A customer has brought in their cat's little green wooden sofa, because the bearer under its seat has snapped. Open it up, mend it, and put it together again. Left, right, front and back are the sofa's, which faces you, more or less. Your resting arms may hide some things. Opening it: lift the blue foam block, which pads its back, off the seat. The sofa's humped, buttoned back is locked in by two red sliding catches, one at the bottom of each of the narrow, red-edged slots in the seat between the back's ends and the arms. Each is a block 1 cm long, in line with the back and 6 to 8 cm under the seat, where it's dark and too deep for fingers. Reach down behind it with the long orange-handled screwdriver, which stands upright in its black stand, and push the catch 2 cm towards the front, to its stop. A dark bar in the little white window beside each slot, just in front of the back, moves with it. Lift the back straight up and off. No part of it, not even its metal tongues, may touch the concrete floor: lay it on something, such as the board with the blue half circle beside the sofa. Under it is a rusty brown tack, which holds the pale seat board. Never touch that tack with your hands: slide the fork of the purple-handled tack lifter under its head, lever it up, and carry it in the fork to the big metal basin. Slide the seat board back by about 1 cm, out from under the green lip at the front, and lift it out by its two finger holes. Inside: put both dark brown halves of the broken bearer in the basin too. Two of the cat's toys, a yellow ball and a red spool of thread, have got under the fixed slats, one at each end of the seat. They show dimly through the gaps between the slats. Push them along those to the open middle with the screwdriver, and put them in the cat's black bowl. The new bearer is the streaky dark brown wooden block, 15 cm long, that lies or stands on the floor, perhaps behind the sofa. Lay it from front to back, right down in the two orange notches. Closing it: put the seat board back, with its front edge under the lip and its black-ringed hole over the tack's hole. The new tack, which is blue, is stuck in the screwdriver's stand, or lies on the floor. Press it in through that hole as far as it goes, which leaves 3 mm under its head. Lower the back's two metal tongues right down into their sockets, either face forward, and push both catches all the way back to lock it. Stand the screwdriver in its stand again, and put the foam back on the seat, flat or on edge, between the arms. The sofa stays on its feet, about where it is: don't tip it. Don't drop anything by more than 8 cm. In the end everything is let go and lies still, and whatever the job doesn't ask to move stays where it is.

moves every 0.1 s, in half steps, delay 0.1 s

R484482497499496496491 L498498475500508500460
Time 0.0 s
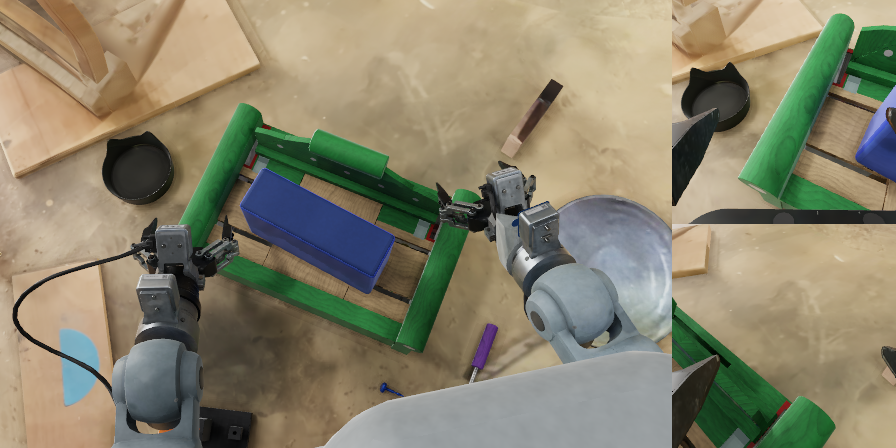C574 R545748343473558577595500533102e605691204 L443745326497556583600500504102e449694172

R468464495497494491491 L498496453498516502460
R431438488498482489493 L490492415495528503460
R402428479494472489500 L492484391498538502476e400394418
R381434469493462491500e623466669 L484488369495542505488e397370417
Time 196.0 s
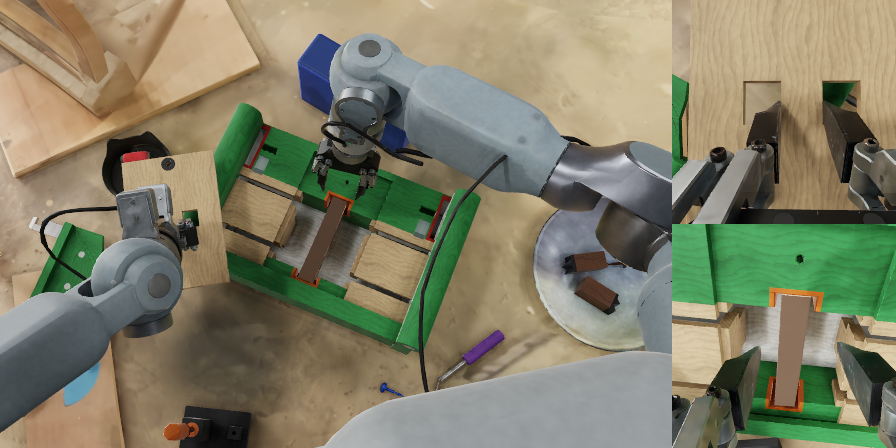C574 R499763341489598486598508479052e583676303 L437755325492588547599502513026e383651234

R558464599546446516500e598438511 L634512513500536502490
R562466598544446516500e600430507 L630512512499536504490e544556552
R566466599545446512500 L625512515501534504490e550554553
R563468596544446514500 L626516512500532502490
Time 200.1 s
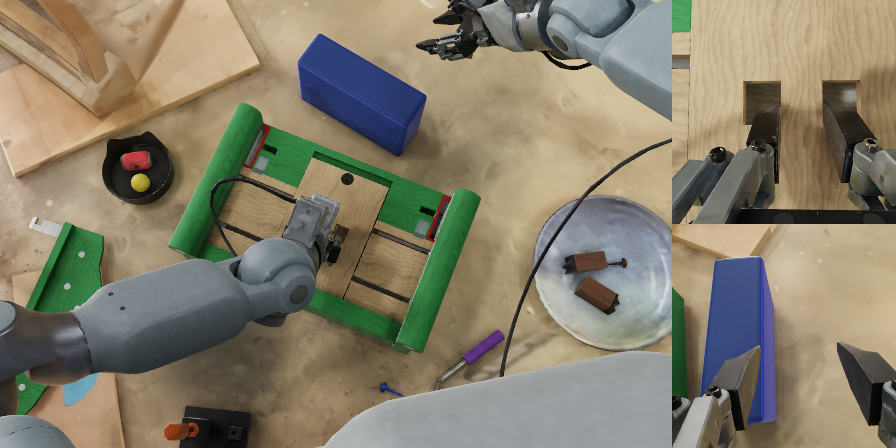C574 R532744399444574537556501583052e617645304 L492779329519588544592500461026e405670261

L497502491
L499502494
L499502494
L499502494
L499502494
L499504494
L499504494
L499504494
L499504494
L499504494
L499504494
L499504494
L499504494500500500519
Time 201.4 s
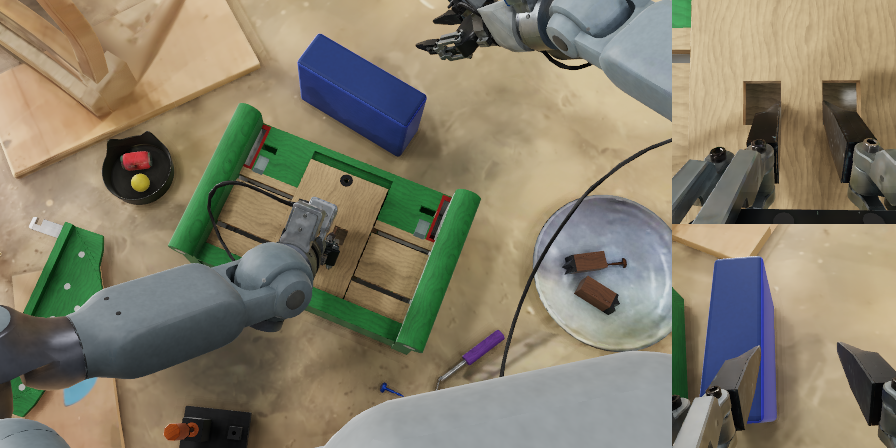C574 R532744399444574537556501583052e617645304 L491779328519587545592500461026e404670260

L499504494500500500519
L500502498500500500514
hold
hold
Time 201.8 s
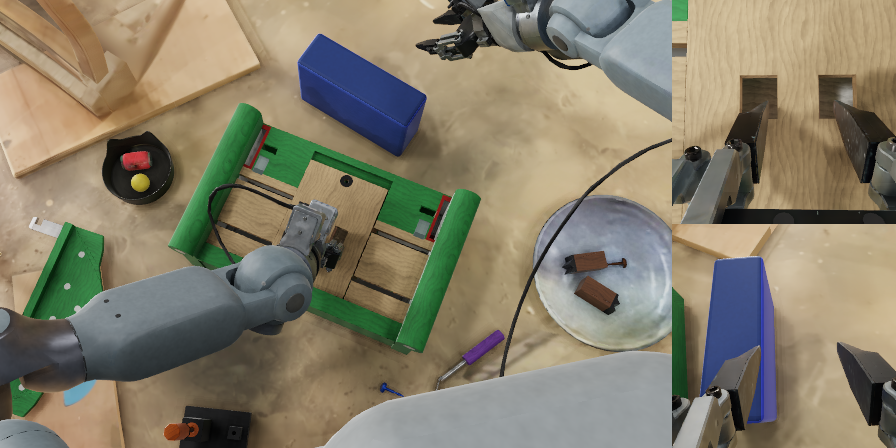C574 R532744399444574537556501583052e617645304 L492779327520587545592499461042e404670259

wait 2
L498474502
L498450502
L503424470492486499500
L512410441484470497500
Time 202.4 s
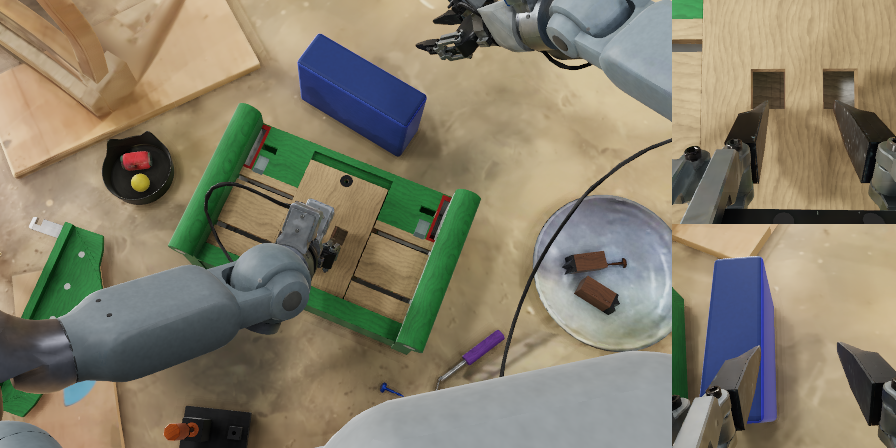C574 R532744399444574537556501583052e617645304 L489774324516589543593500464043e402669258

L524424399477456494500
L522444372471446493500
L522456362467442492500
L522456370467440492500e520544465
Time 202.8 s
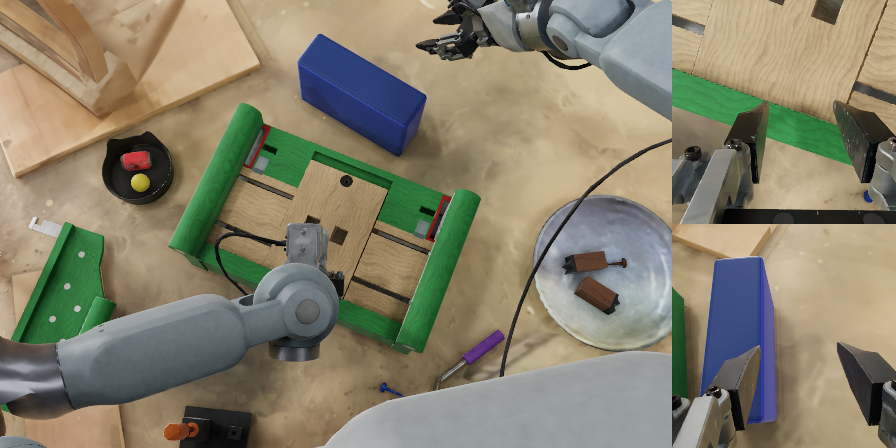C574 R532744399444574537556501583052e617645304 L489763302504596527600496500043e402673253

L531476381467440490500e522542469
L537494393468440486500
L543522414469438482500
L551542430471438481500e512526466
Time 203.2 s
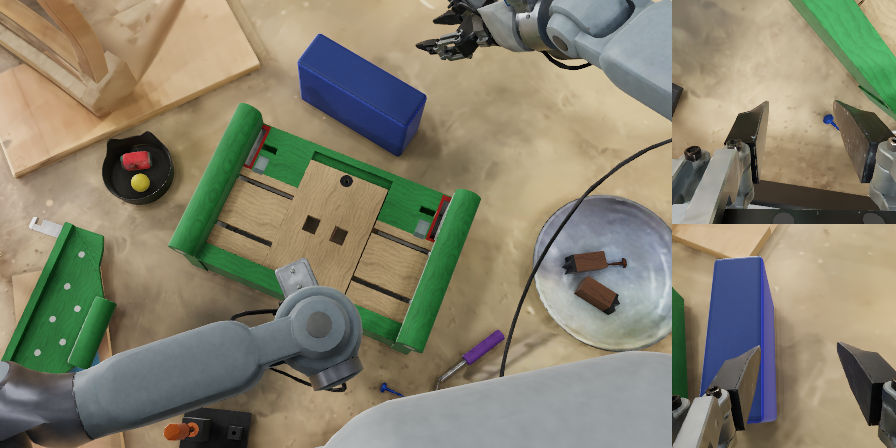C574 R532744399444574537556501583052e617645304 L494760277504600503589495545043e406681246

L557572453472438477500e515528462
L562592470474438475500
L558604482475440478500
L561604486478442476500
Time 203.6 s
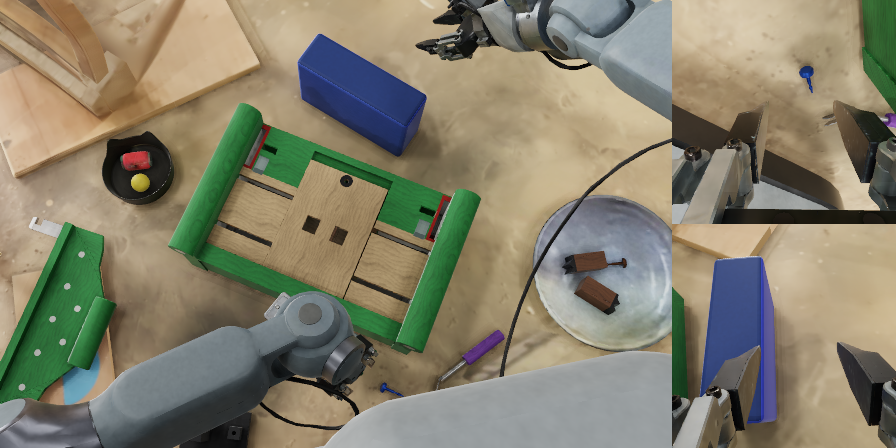C574 R532744399444574537556501583052e617645304 L507775266524596488560495580043e409687236

L544582493483456483500
L525560494488470490500
L515526507497484493500e522518467
L501506506e512510480
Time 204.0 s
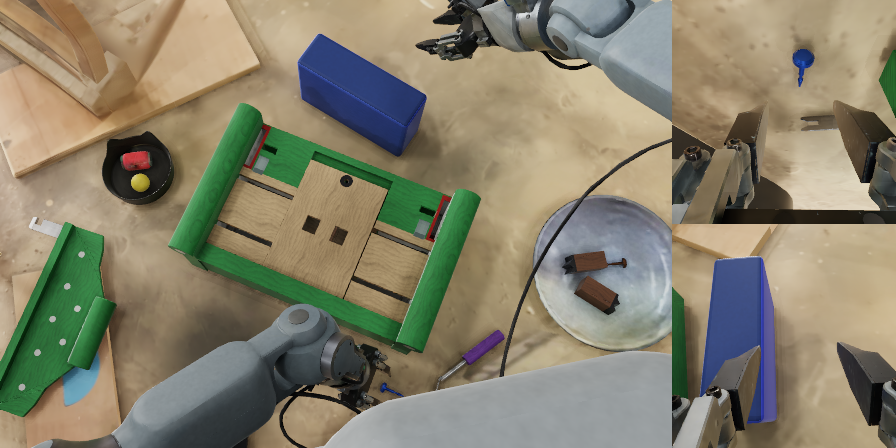C574 R532744399444574537556501583052e617645304 L516790264539591486535500594043e416694225

L503496509
L504496511
L505496509
L503496509
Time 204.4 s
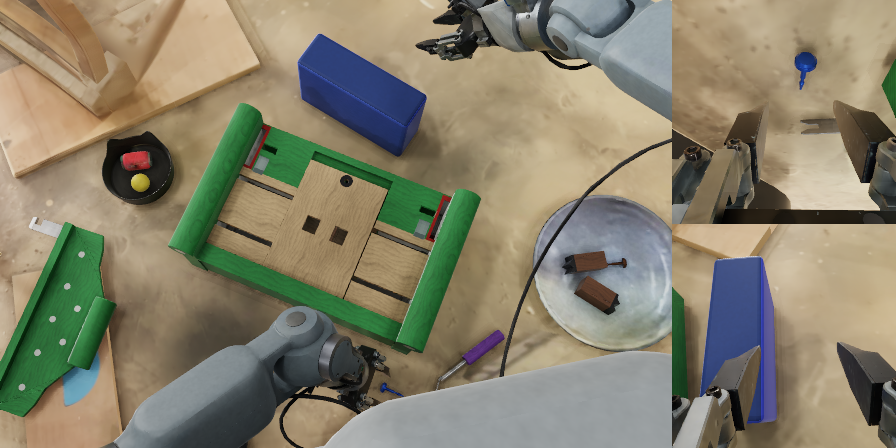C574 R532744399444574537556501583052e617645304 L516791264540591486534500594043e417695223

L501498506
L501498504
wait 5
L502514502500504502491
L501530504500508502491
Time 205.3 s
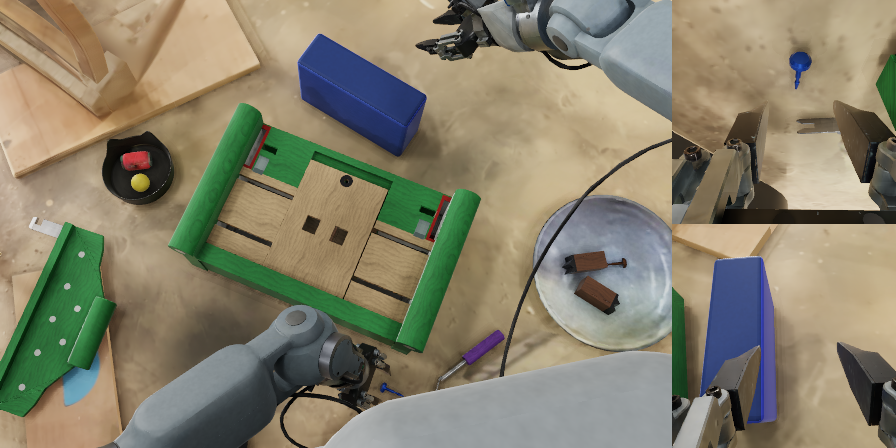C574 R532744399444574537556501583052e617645304 L516791265540591486534499594042e417695223

L498542502500508502493
L491546503499506504500
L494540499e521512496
L496532501e518512489
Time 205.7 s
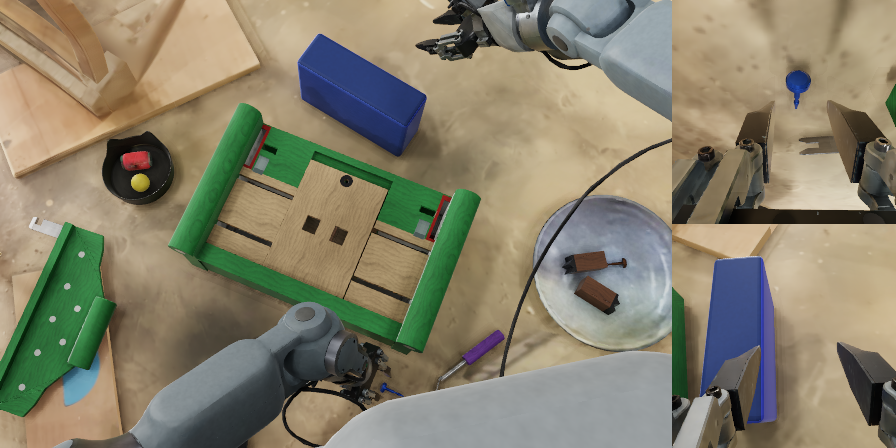C574 R532744399444574537556501583052e617645304 L517798265538591485539499592034e420697225

L497528495
L497524495
L496514497
L497508495
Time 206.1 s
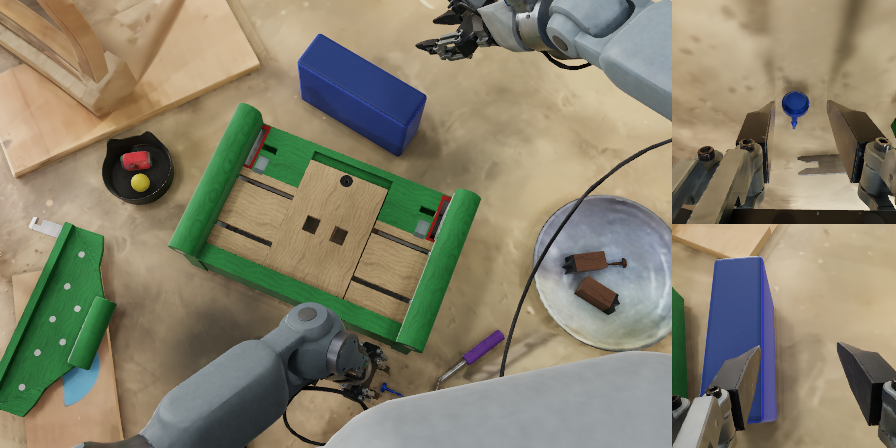C574 R532744399444574537556501583052e617645304 L517803266538591485539499592034e423698225

L498504498
L498502498
L498502498
L498502498
L498502498
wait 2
L498500498500500500474
L498500498500500500474
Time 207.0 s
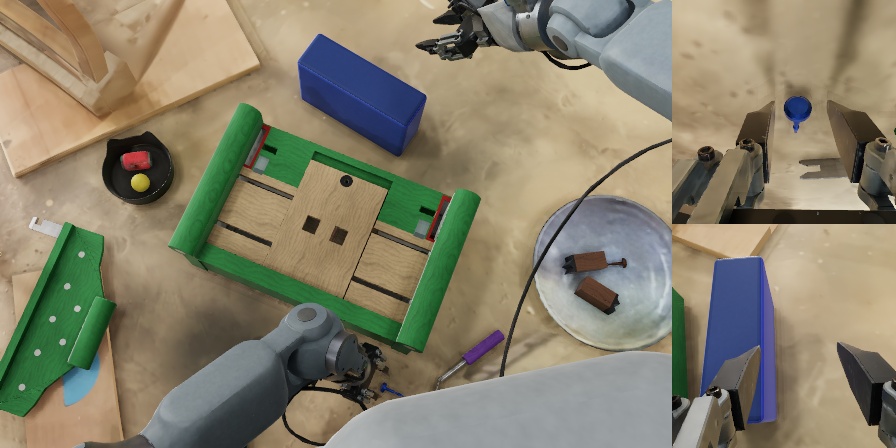C574 R532744399444574537556501583052e617645304 L517803265538591484539500592030e423698225

L500500498500500500483
L500500500500500500492
L498500500500500500492
L500500500500500500492
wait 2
L500476500
L500452500
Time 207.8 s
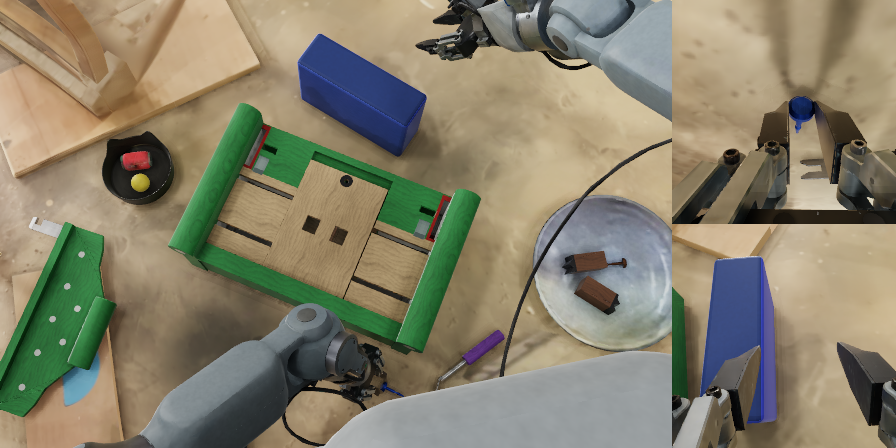C574 R532744399444574537556501583052e617645304 L517803265538591484539500592017e423698224

L499416508504502499490
L497390518506504499490
L485374540516510501490
L476370557524514502490e460472509
